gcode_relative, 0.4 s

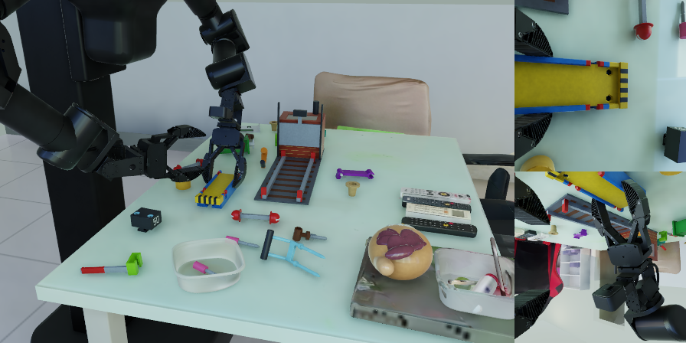R 205 -86 166, 60 79 -10, 6 8 99, 80. L 203 50 22, 1 -50 -87, -100 -4 1, 68. Camera 648 -1114 556, -26 89 -37, 96 28 0

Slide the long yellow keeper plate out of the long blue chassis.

T1 G91 G1 X0.1 Y-0.2 Z-18.5 A-5.9 B14.3 C-6.1 S79.9
T2 G91 G1 X0.0 Y0.0 Z0.0 A0.0 B0.0 C0.0 S27.3
